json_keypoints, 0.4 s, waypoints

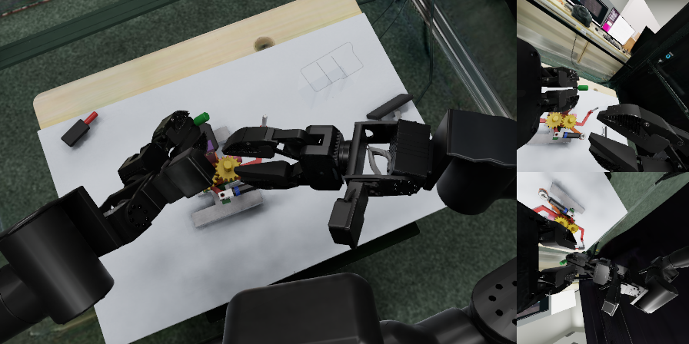R 349 -22 327, 44 81 -40, 48 16 86, 38. L 444 20 279, 60 -57 -56, -79 -31 -53, 5. Camera 131 40 1046, 25 -12 -96, -39 -92 1
{"right": {"points": [296.5, -118.8, 374.6, 335.5, -26.8, 302.3, 363.2, -17.6, 351.9]}, "left": {"points": [372.3, 88.2, 346.8, 434.5, 16.0, 272.8, 454.3, 23.9, 286.0]}}

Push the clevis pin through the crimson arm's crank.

{"right": {"points": [334.2, -111.5, 402.9, 390.4, -48.8, 312.6, 403.3, -18.4, 360.4]}, "left": {"points": [372.5, 88.3, 346.8, 436.5, 16.8, 274.1, 452.3, 23.1, 284.6]}}
